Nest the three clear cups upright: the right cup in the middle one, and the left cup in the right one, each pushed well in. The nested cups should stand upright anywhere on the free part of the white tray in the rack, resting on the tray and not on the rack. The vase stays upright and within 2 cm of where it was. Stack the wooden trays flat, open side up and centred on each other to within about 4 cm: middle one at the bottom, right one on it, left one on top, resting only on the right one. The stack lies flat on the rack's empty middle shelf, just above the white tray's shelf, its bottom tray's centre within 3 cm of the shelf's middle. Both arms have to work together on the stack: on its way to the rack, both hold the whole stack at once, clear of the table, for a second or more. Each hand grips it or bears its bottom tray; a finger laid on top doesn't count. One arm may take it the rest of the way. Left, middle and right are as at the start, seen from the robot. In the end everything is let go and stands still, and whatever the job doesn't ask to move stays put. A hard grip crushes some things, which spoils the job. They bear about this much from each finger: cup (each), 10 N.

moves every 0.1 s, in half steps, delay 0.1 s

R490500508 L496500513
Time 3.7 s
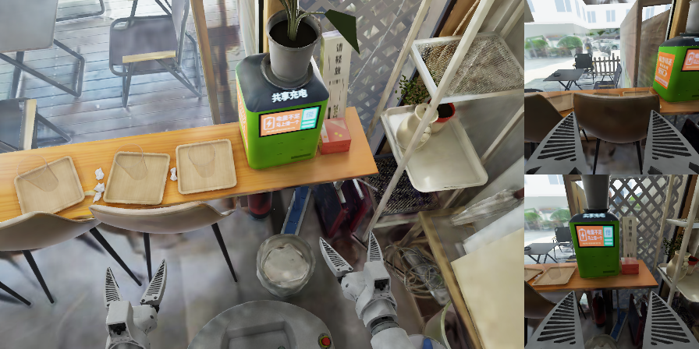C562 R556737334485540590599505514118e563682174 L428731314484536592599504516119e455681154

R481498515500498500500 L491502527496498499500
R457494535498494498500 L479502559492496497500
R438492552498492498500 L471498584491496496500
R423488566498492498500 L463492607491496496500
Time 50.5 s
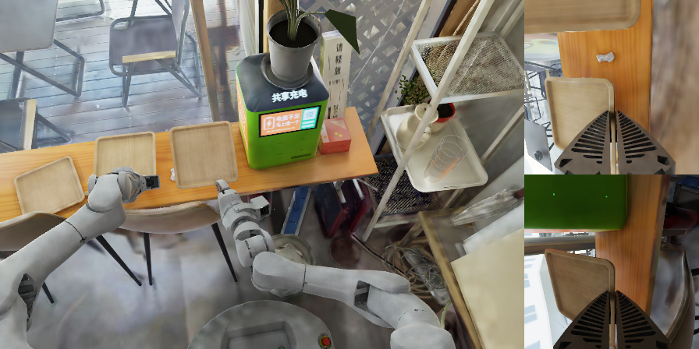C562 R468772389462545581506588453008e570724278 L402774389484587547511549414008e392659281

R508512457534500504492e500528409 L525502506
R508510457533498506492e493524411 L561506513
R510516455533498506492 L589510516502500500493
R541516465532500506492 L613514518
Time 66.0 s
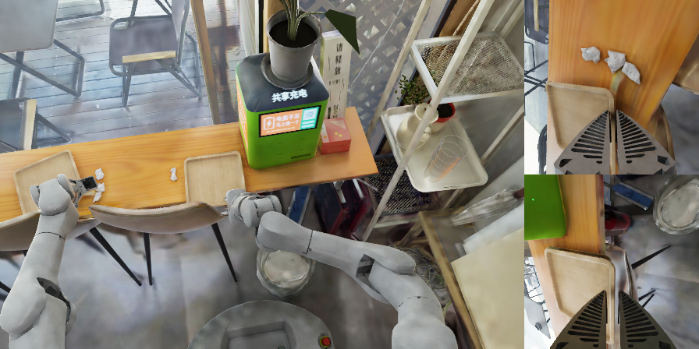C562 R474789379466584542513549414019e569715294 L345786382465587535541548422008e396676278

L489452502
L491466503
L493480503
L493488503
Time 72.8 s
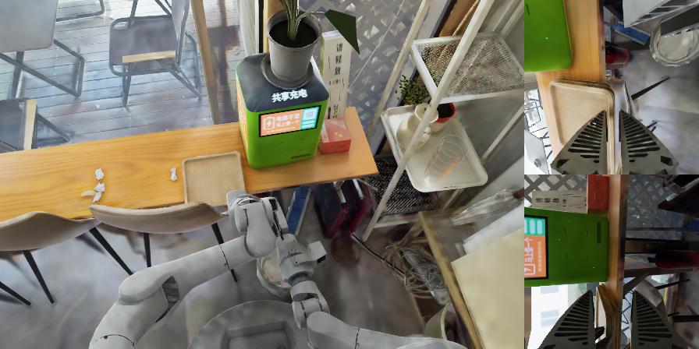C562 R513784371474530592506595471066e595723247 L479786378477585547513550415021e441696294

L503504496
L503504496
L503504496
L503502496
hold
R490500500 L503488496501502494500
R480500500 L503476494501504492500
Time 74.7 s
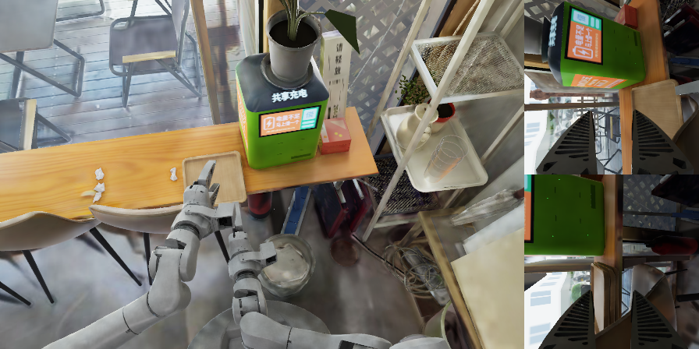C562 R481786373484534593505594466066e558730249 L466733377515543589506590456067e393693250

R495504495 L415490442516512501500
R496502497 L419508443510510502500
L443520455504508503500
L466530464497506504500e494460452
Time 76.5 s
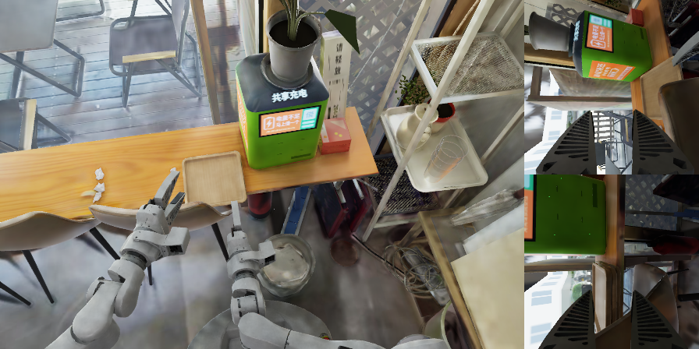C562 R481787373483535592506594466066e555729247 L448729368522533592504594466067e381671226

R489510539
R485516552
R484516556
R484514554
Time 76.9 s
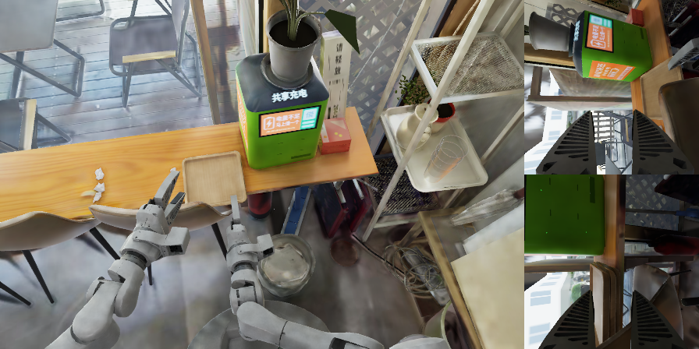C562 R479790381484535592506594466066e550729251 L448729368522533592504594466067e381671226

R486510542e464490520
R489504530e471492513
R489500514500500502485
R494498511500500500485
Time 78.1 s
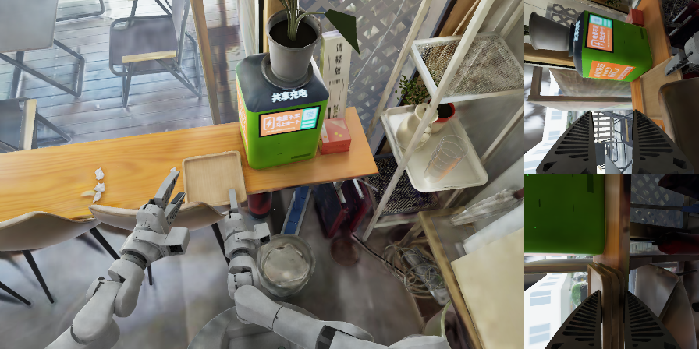C562 R477791389483535592505594465038e545727255 L448729368522533592504594466067e381671226

R498462500
R498442502
R499416504
R501398506504502501490
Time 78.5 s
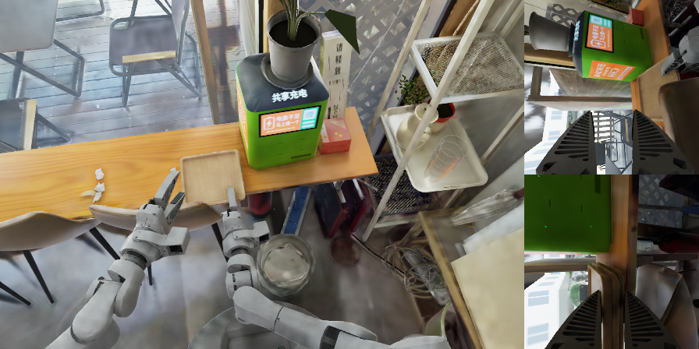C562 R477783387483537591506593463038e549728256 L448729368522533592504594466067e381671226

R502382511506504501490e515502507
R502380511504504501490e507500505
R501386504
R500386502
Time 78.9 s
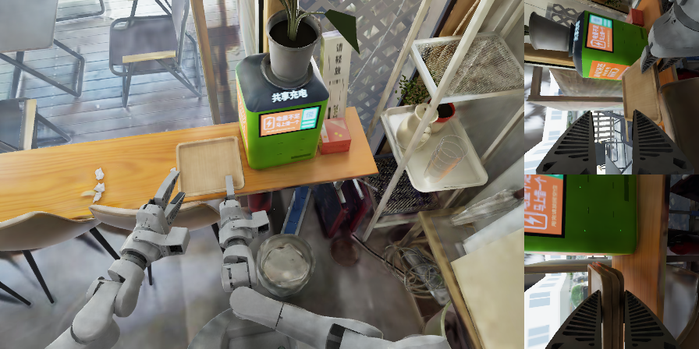C562 R477763387485537592506593463038e551728257 L448729368522533592504594466067e381671226

R501382508506502503490e494498511
R502384511506504503490e478496498
R494412499
R489430496
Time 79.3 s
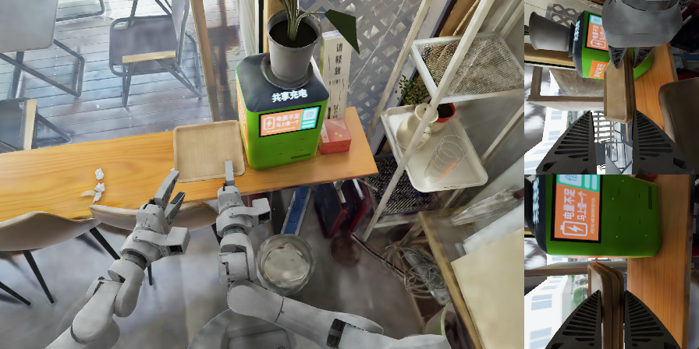C562 R477743388486536592505593464038e551728259 L448729368522533592504594466067e381671226

R495444503e478498488
R497454508e473498479
R492482497
R494492497
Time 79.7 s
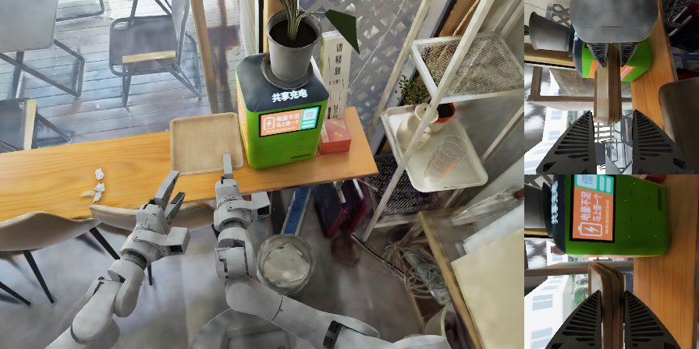C562 R477736388486536592504593464038e548728258 L448729368522533592504594466067e381671226

R498490502
R500490502
R500490502
R499490504
R499490504
R500492502
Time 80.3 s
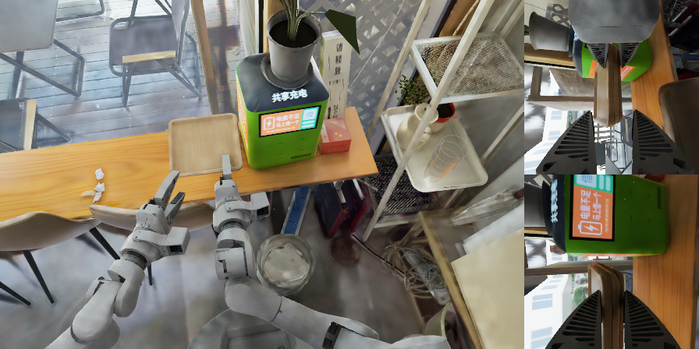C562 R477736388486535592504593465038e548728257 L448729368522533592504594466067e381671226

R500494502
R500496502
hold
hold
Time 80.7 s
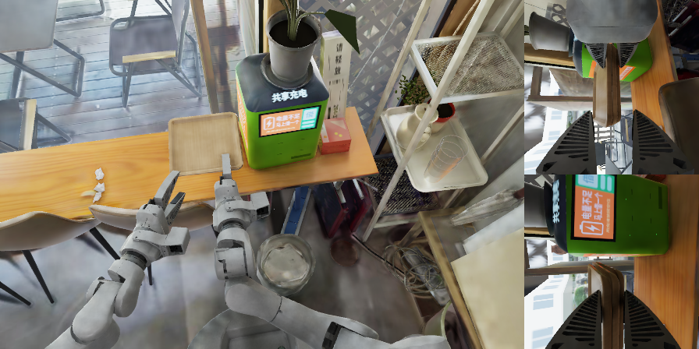C562 R477735388486535593504594465038e547728257 L448729368522533592504594466067e381672226

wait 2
L503504509
L505508519
L507504542501500496500
Re482498476 L508506556e519572520
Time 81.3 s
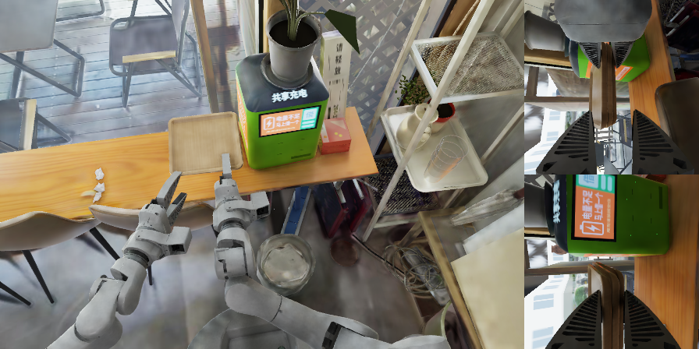C562 R477735388486535593504594465038e547728257 L449734370522535591504593464067e382677228

Re479498470 L509500565e522574526
R494508491 L514504559
R499504496 L510498548
L506494538
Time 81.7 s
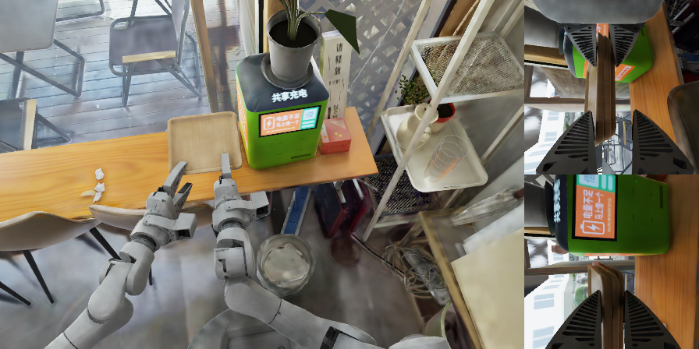C562 R476735388486535593504594465038e545727254 L451736381522534591504593464067e385687233

Re482496475 L504496521500500498485
Re479496472 L504494511500500498485
R494502497 L503498505500500498484
L504502503500500500492
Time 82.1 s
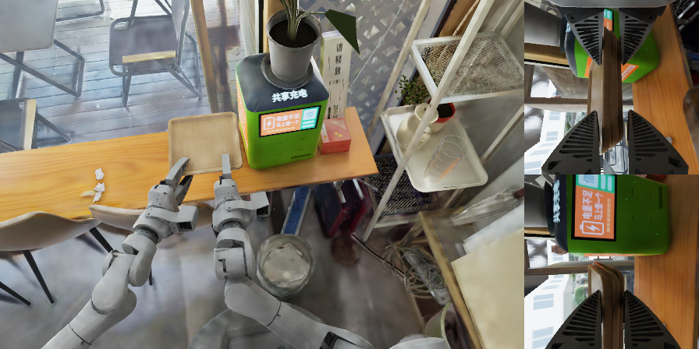C562 R477735388486535593504594465038e543727251 L451736384522533592505593465047e386689235

L504500503500500500479
Re482494476 L502502502500500500484
Re480494474 L500502500498500498462
L500502498498500498462
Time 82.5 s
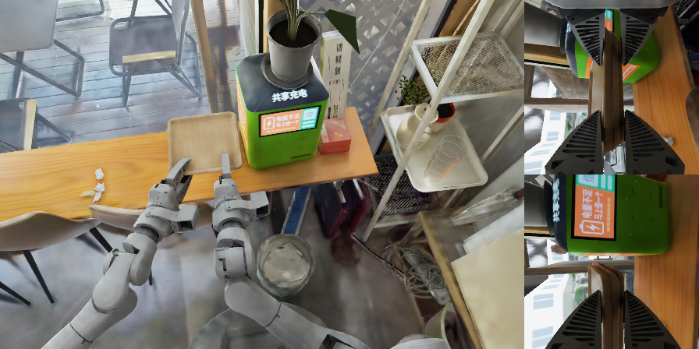C562 R477735388486535593504594465038e542727249 L451735384523533592505594465039e386689235

R504498489 L502502488498498500462
R505498481 L506500479
R511500459 L510500457
R514498444e503496427 L512500441500500500490
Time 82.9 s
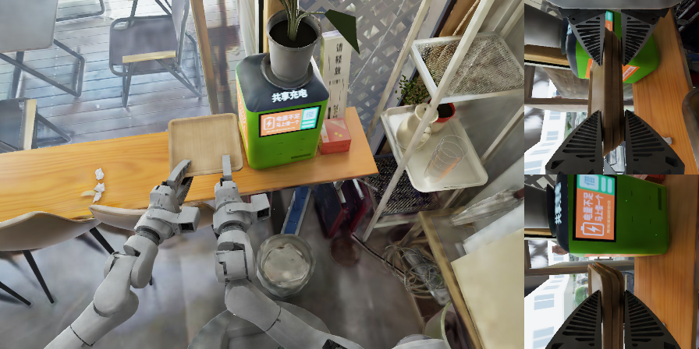C562 R478734385486534593504594466038e542726244 L453734380522533592505594465039e386688233

R518502434500500502490e502490411 L516504432
R518506430 L519506428500500502490
R530504434500502502490 L528506434500502502490
R541502440500504500490 L537504440
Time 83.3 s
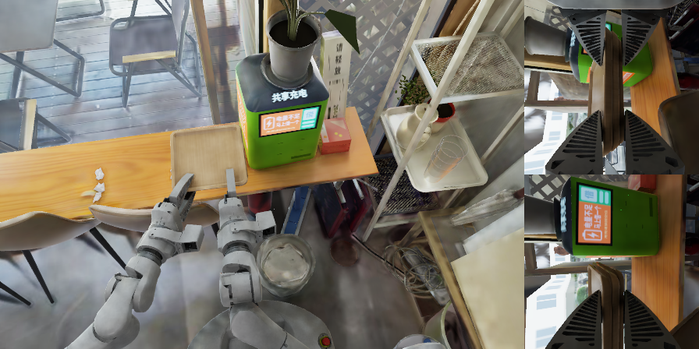C562 R482733372486534593502594466038e545725231 L457733368523532592504594467039e385686227

R555500453500506500490e516482424 L550504456498506502490e509520483
R565502465500506500490e513478425 L562504470498508500490e515536495
R572504482500508500490 L569506488498508498490
R578500495500510498490 L573502501498508498490
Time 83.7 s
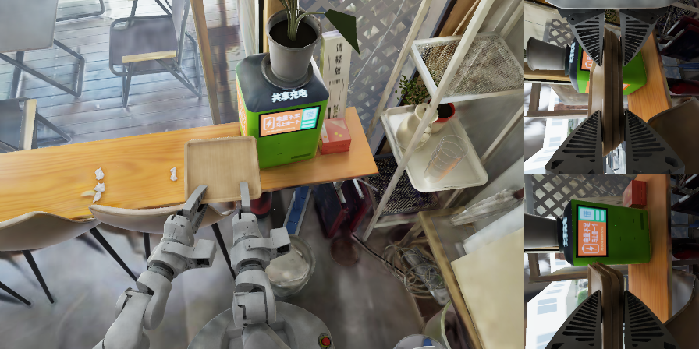C562 R494734364490534594500594466038e550723220 L468733361527532591501594466038e387690227

R579496504502510498490 L575498513500508498490
R582496506502510500490e508488469 L578498516498510498490
R580496508500510500490e502486466 L578498518498510498490
R580496508500510500490 L576498518500510500490
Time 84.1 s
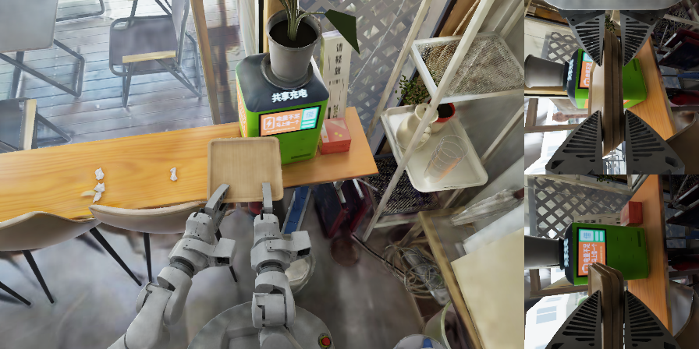C562 R509733365496534594498594466038e555722216 L483733364532532589499594466038e393699233

R580498508500510500490 L576498518500510500514
R582496508502510498490 L578498518498510498511
R586494507502510498490e510490477 L578492508498508498528
R586494505500510498490e508488477 L576484497500508500520e542538526
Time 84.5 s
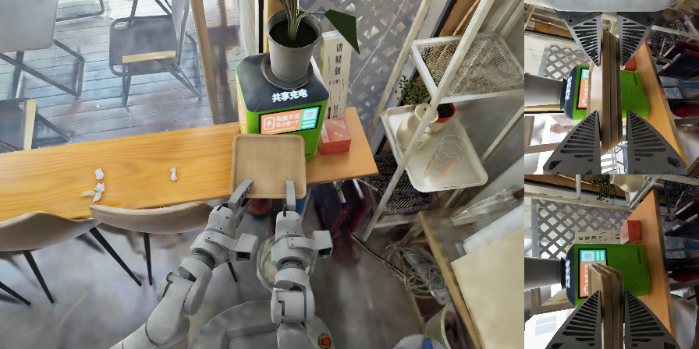C562 R525732367503533595496594468038e559722213 L499733366538533586496594466056e399707240

R587498503498508500490 L565470477500508498512
R587500503498506500490 L562460458502508498500
R591496502498506498490 L573466476502508498500
R593494502498506498490e521492483 L586476505500506498500
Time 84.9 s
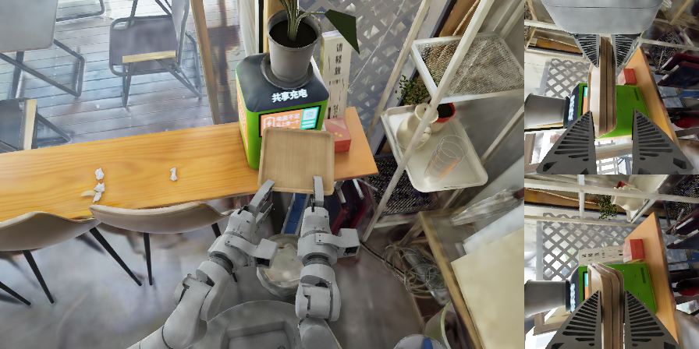C562 R543730369509532594493595468037e563721211 L513729360544533584494594466067e405712243

R595492503498506498490e517490483 L535472496
R593492502498506498490 L483468471
R595490503498506498490 L453478453
R595492503498506498490 L452486449
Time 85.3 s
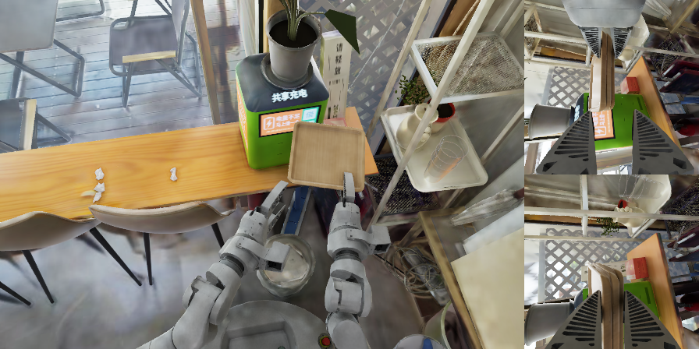C562 R563727370514532594491595469037e570720210 L515723356545532584494594467067e407713244

R595490501498504498490 L471496468
R595488501498504498490 L490506486e494498479
R597482501498506498490e523494496 L496504497e502504488
R601480502498506498490e518496499 L503502496
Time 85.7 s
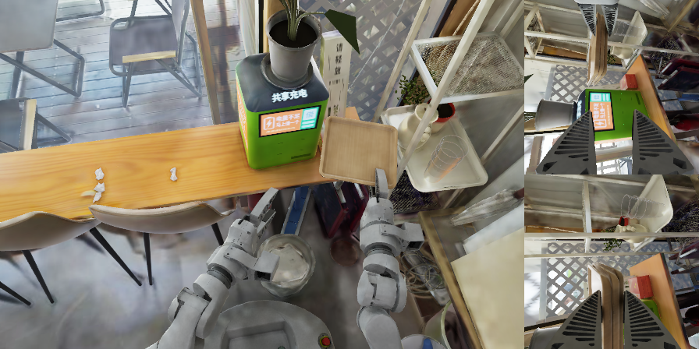C562 R583723372518533593490594469037e578720211 L511723352544532584494594467067e403711239

R606480498498504498490
R606478496498504498490
R608472499498504498490
R608470499498504498490
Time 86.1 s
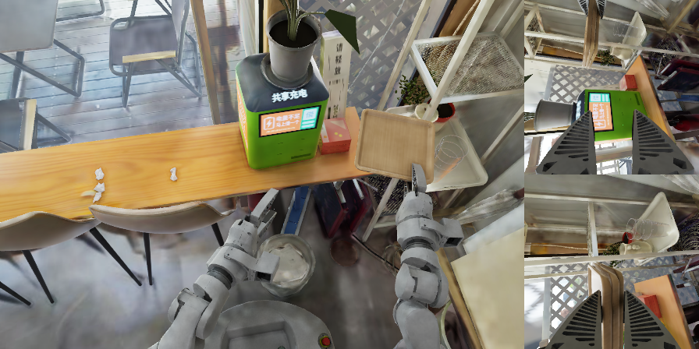C562 R606717372522533592488594469037e584719213 L511723352544532584494594467067e403711238

R610472497498506498490
R610474497498506498490
R609476501
R611476503498504498490
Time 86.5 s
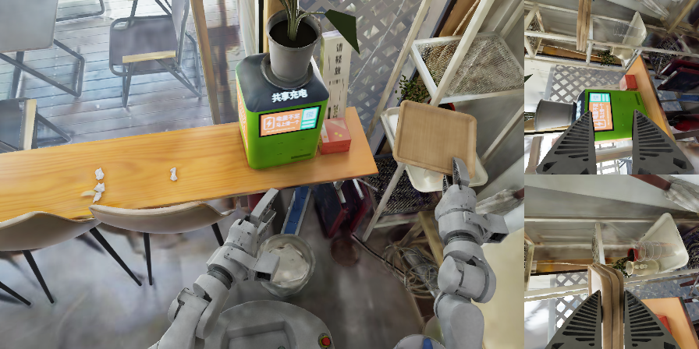C562 R629711373526533591487594470037e593717218 L511723352544532584494594467067e403711238

R614478508498504498490
R614480512498504498490
R613486518
R614488520498504498490e555474536
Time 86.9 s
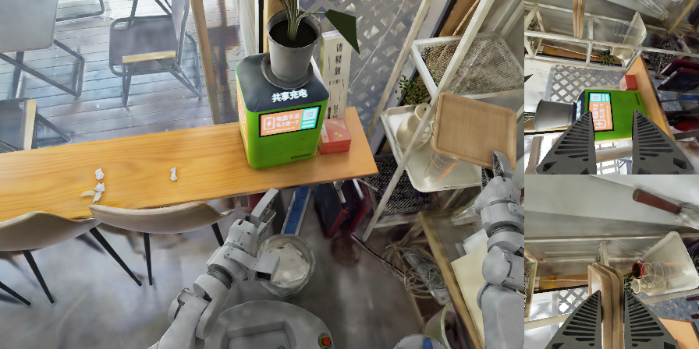C562 R651707376529533590486594470037e602715225 L511723352545532583494594467067e403711238

R610488534e555472542
R600488544
R583490557
R573490570
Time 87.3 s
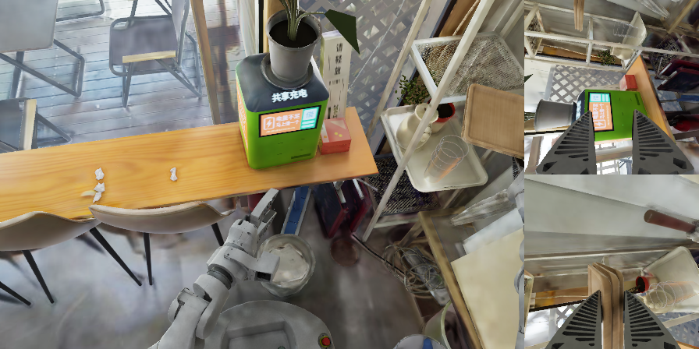C562 R672706385531534589486594469037e611710236 L511723352545532583494594467067e403711238

R546494583
R529492588
R508492593500500500490
R497490595
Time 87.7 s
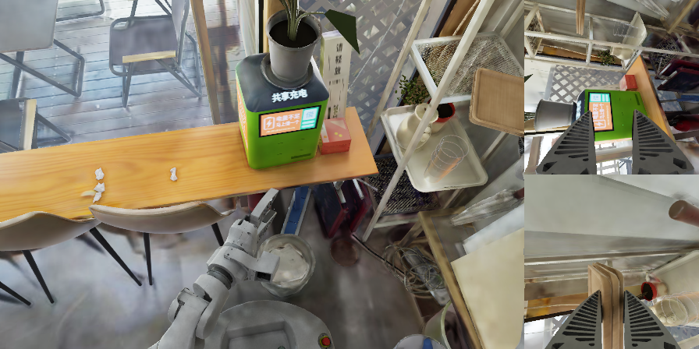C562 R677709403531535588486593467037e616706252 L511723352545532583494594467067e403711238

R493486594
R493484594502500500490
R493484594
R493480594502500502490
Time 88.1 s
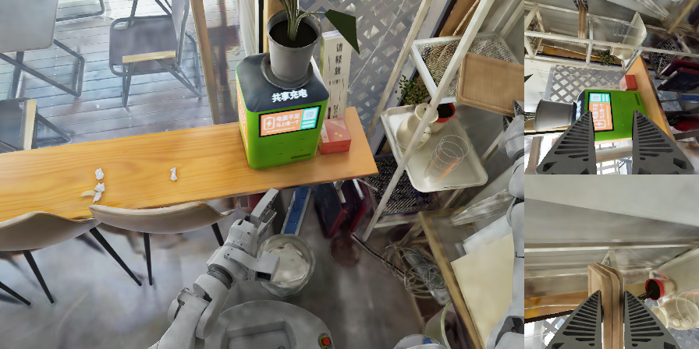C562 R673711422531537588486593465037e616702269 L511723352545532583494594467067e403711238

R493480596e472478601
R493474598e461476607
R488480591504500503490
R485482583
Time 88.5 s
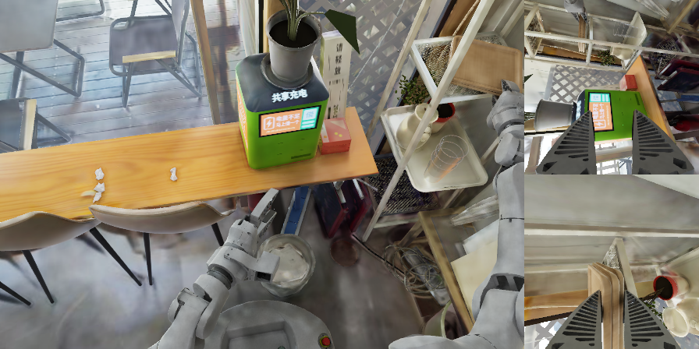C562 R671712440531539587486592464037e611697287 L511723352545532583494594467067e403711238

R490482559
R489486539
R491496519
R490502508
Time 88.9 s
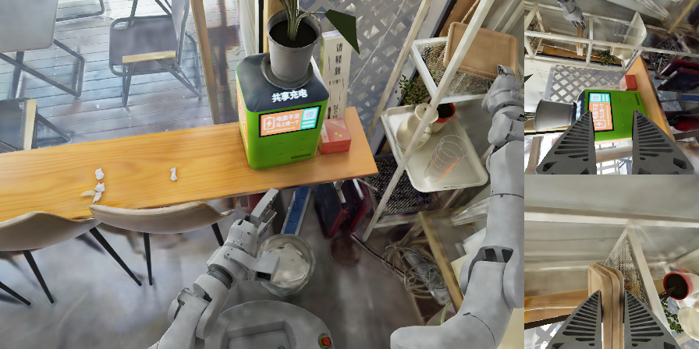C562 R671709448532538587485593465037e607693297 L511723352545532583494594467067e403711238

R491504505
R489506502
R489506502
R489508502
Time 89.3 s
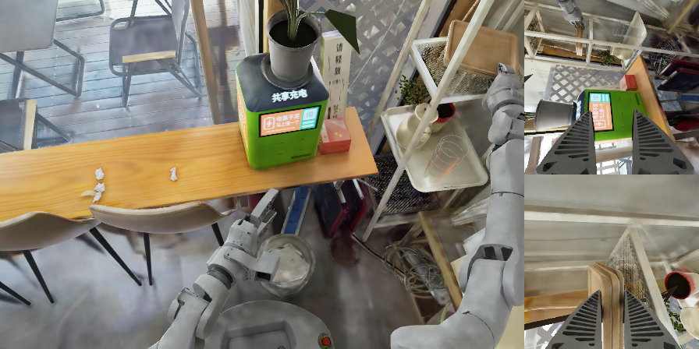C562 R670709449531538587485593466037e607693297 L511723352545532583494594467067e403711238

R494506501
R498504500
hold
hold
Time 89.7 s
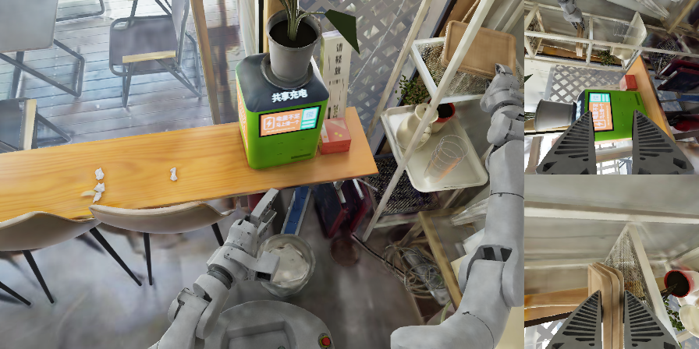C562 R670709449531538587485593466037e606693297 L511723352545532583494594467067e403711238

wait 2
R500506500496500499490
R500510500492500497490
R500510502491500496490
R502506502491500496490
R502504502
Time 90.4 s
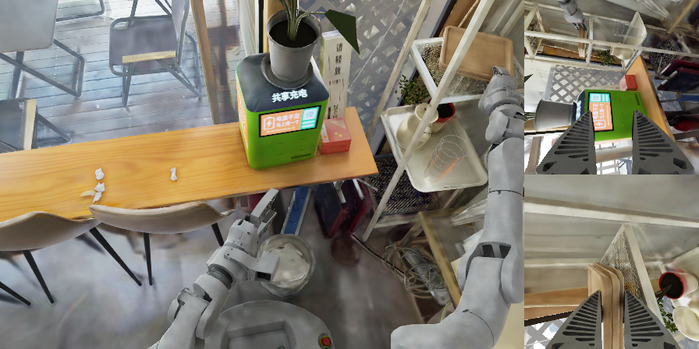C562 R670712449532542585487591460037e606692299 L511723352545532583494594467067e403711238

R502504500
R502508500
R500510500
R498508500500500500507
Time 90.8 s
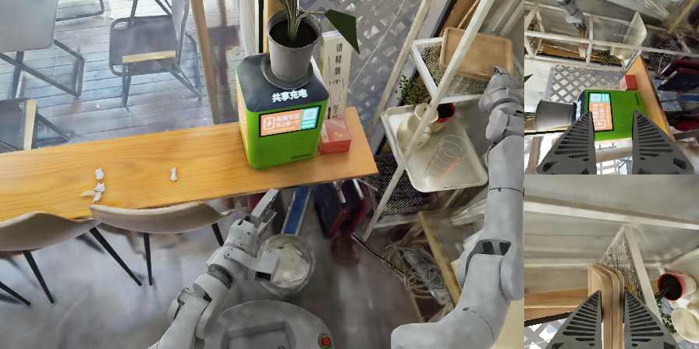C562 R670713449532542585487591460037e606691299 L511723352545532583494594467067e403711238

R498508498
R498504500498500500514
R498502500498500500506
R500500502498500500508
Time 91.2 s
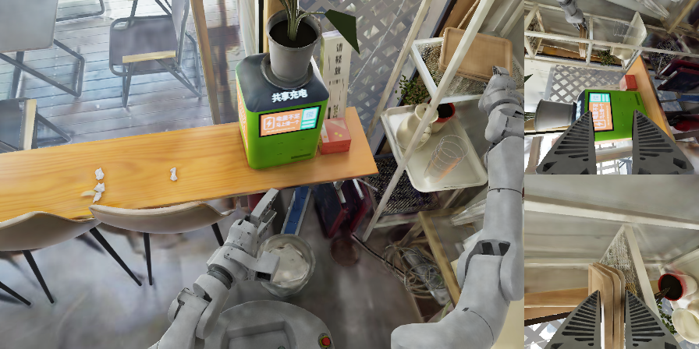C562 R670713449532541585488591460045e606692299 L511723352545532583494594467067e403711238

R500498502
R497498495
R494500489
R496504479
